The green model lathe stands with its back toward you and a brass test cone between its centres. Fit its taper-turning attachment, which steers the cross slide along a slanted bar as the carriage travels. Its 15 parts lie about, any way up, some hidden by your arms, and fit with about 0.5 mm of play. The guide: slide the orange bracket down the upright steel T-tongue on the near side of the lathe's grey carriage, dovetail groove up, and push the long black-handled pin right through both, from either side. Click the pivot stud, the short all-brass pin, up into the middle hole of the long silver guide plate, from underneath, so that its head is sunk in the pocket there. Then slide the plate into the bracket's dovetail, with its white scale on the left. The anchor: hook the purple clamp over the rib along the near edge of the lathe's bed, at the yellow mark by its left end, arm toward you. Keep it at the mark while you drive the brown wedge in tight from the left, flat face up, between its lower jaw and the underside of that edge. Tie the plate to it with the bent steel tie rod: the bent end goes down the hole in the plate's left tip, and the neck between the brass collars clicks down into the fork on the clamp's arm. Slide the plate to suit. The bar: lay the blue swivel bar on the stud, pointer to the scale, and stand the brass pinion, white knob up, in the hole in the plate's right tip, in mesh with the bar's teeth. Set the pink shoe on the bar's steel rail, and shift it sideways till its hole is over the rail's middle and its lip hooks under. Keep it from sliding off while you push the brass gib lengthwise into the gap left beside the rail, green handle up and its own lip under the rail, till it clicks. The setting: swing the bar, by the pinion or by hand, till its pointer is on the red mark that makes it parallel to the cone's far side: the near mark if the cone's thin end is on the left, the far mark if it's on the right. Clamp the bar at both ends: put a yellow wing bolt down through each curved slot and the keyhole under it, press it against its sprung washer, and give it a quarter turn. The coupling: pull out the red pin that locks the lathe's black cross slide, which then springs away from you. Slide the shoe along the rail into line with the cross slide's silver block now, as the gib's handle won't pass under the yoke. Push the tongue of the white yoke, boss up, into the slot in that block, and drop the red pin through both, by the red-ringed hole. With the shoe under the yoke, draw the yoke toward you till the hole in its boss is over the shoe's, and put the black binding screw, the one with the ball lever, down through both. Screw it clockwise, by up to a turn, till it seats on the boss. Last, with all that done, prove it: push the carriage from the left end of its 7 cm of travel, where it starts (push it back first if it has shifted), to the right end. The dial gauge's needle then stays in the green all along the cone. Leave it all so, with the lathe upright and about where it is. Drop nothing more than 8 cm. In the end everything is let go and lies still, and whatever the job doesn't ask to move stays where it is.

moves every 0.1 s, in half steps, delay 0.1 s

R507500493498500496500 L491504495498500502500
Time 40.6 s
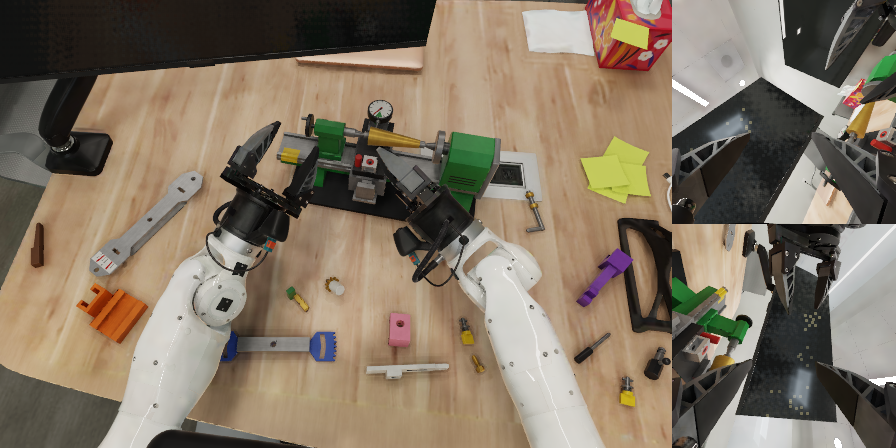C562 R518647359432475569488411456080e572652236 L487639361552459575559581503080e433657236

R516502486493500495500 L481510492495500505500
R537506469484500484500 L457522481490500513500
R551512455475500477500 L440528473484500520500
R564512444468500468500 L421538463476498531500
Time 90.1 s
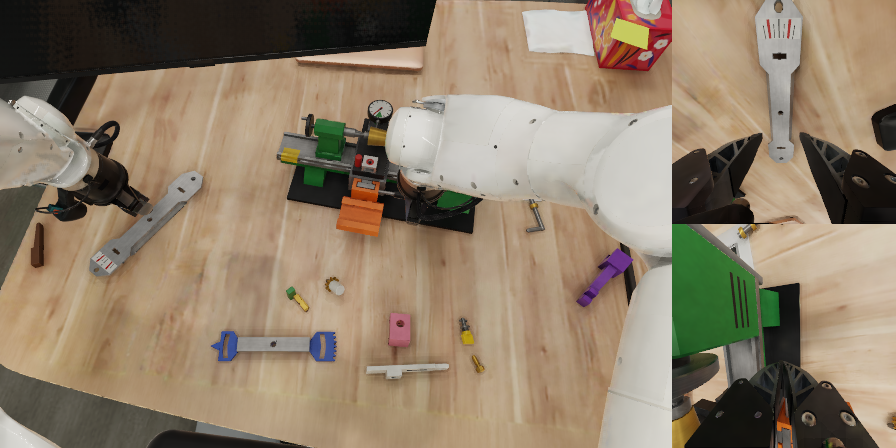C562 R536682361511595528475530408000e562570291 L412686360516596521420500561048e414564297

R488504497
R486502500
R486504500
R486504500
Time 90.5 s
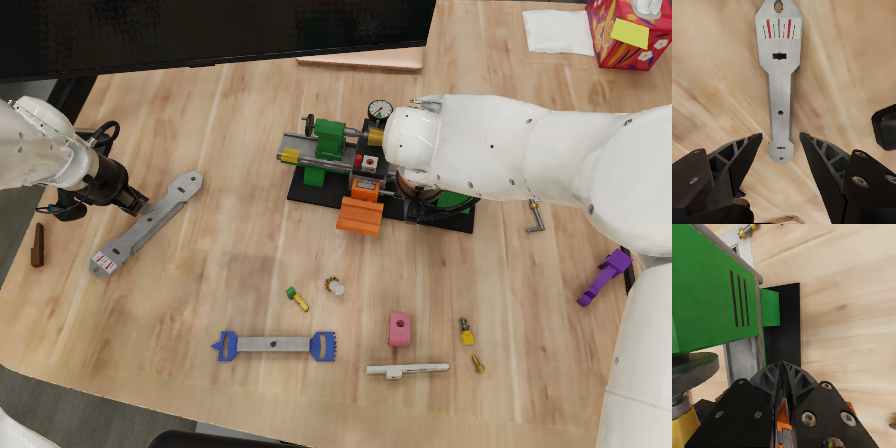C562 R536682361512595528475530408000e562571292 L412686360516596521420500561048e414564297

R484502498
R484502498
R484500498
R484500498
R484500498
R484502498
R484500498
R482500500
R482500498
R482502498
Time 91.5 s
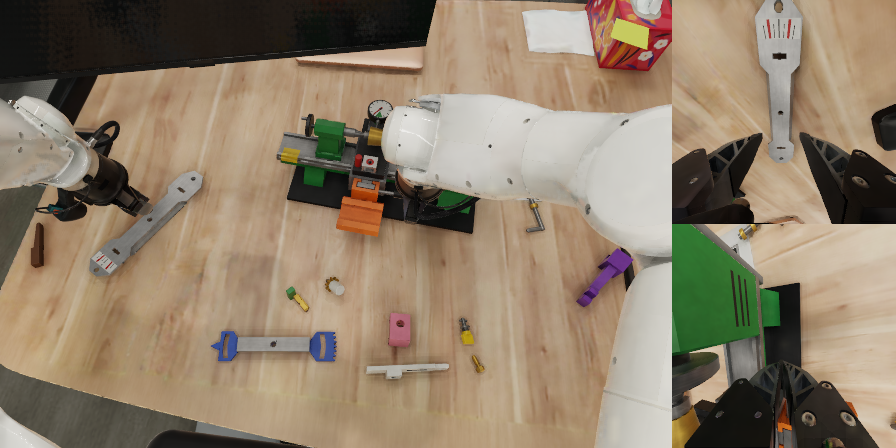C562 R536682361512595527475530408000e561571292 L412686360516596521420500561048e414564297

R484502498e486498504
R486504498e486498504
R496500500
R494500503
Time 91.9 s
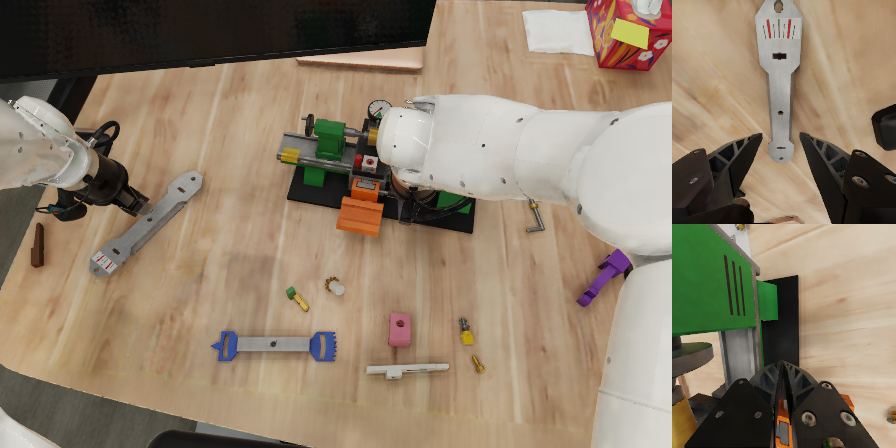C562 R533683361511596527475529408000e560571292 L412686360516596521420500561048e414564297

R492500503
R492502499
R496502499
R498502498
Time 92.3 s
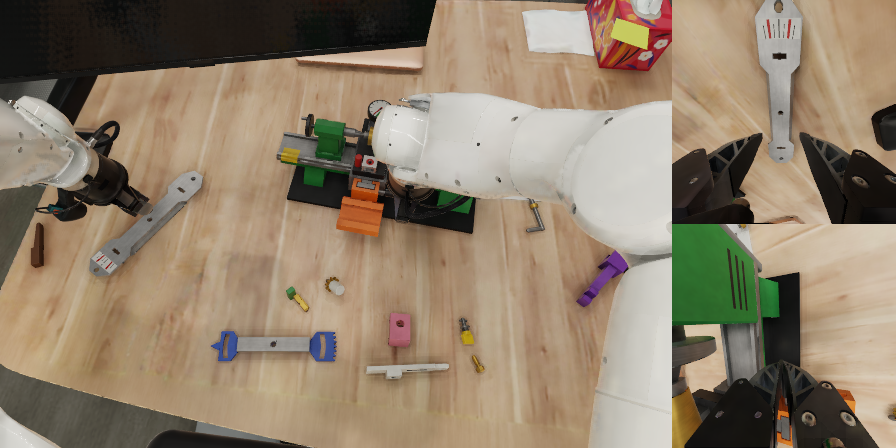C562 R531682362511595528476530408000e559571292 L412686360516596521420500561048e414564297

R498504498
R494504499
R500500500
R500500500
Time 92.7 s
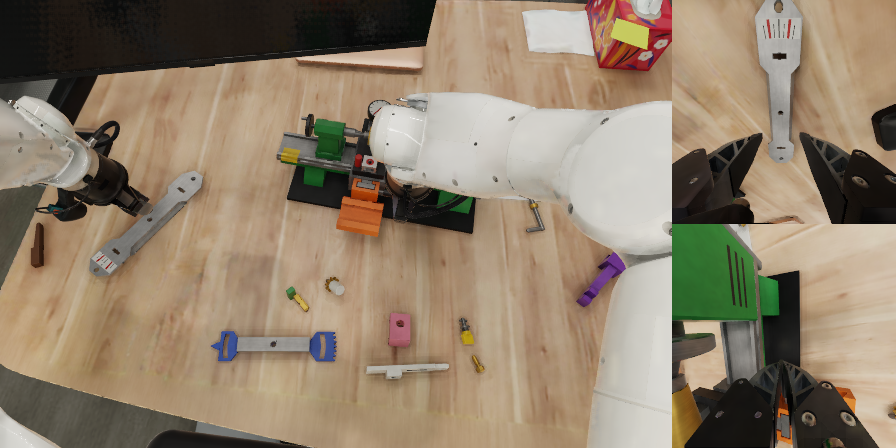C562 R531682362511595528476530408000e558571292 L412686360516596521420500561048e414564297

hold
hold
hold
hold
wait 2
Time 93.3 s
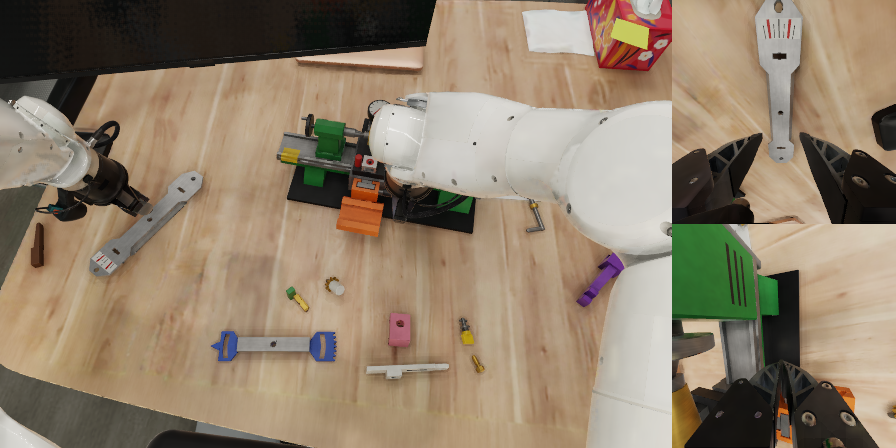C562 R531682362511596527476529408000e558571293 L412686360516596521420500561048e414564297

hold
R498500500
R492500501
R490500503
R488500501
R488502499
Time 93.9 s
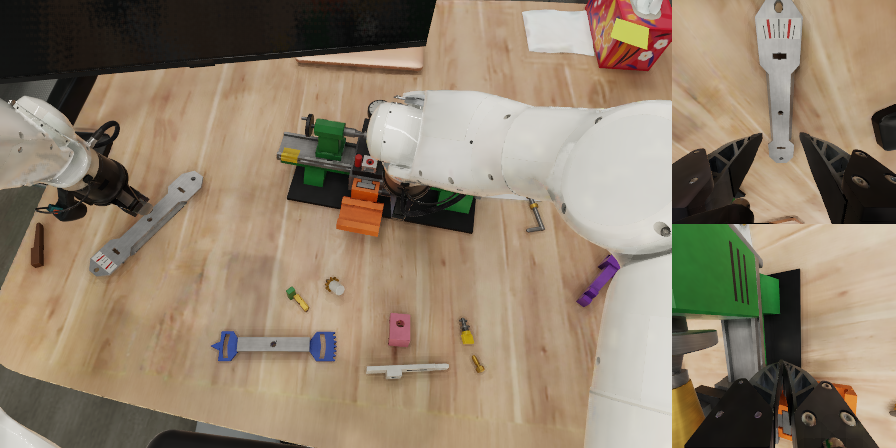C562 R530682362511595528475530408000e557571293 L412686360516596521420500561048e414564297

R488504499
R486504500
R486504498
R488504497
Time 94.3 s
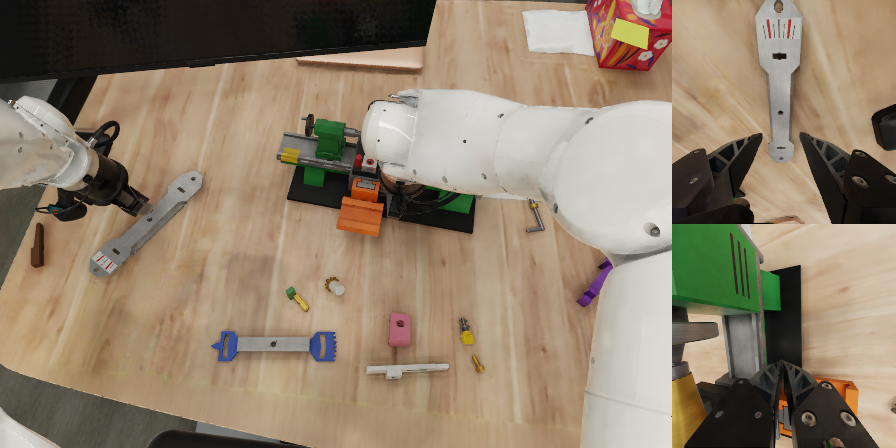C562 R529682363512595528475530408000e556571293 L412686360516596521420500561048e414564297

R488504497
R500500500500500500500
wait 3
R503490496500500500514 L495498493506500497500
R507480491500500500508 L490496483509500495500
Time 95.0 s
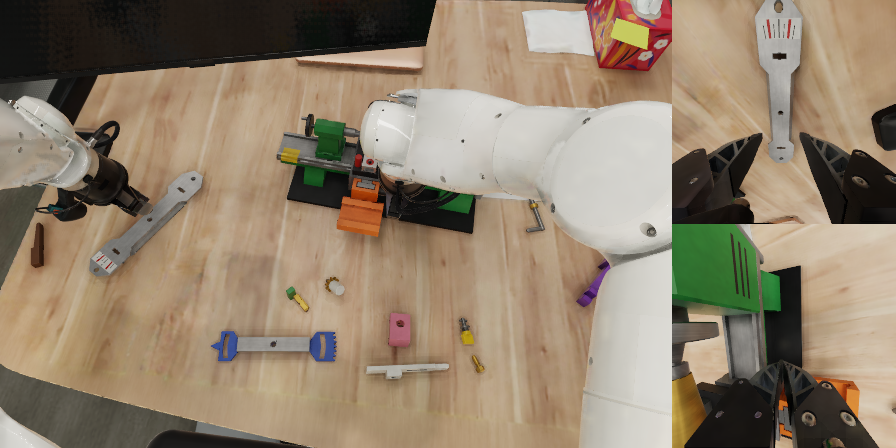C562 R529681363512595528475530408002e556571293 L412686360516596522421499561048e413563297

R519468477500504502508 L479490458519498490500
R532462464502506504500 L473484445530498484500
R542480432506516513508 L462480420538496477500
R547502408509524521506 L457474409545496474500
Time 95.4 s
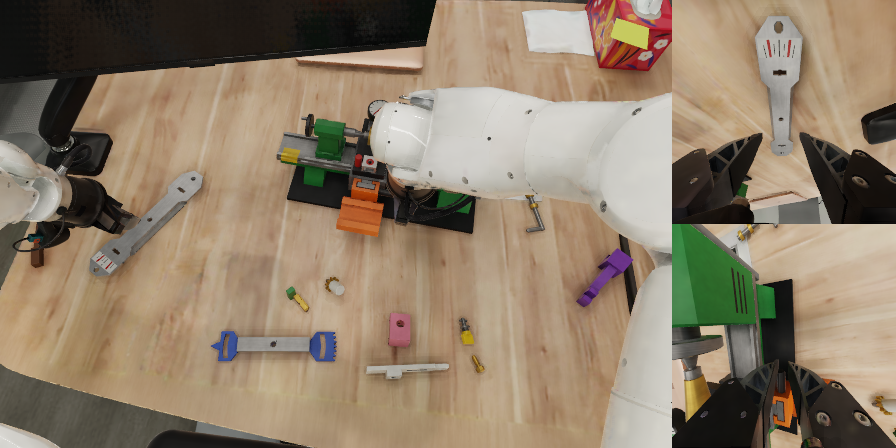C562 R532677356510595529472531409013e564566289 L407683353525588540421495560048e403560288

R553516389507530527509 L451476399547494472500
R551516389508536531506 L452476401547494472500
R551516391508540535509 L447478400547494474500
R551518391511540537506 L445480400547494474500e427566396
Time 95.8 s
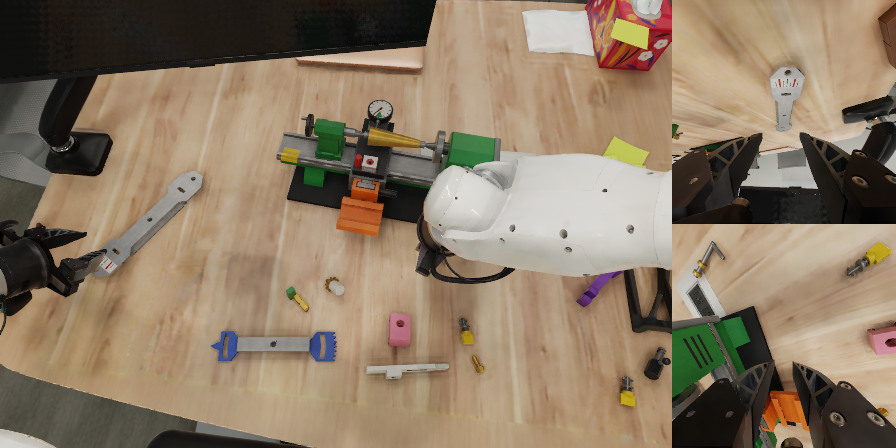C562 R540679336499594535449530419024e587566276 L399677334539562568418490557048e387563271

R551518391511542537509 L449486414538494479500e426574356
R549518391511542537507 L460484438534494482500
R547516393511540537500 L499490510508498497500e473534380
R547516391510540535500 L533510554481502508500e486514417
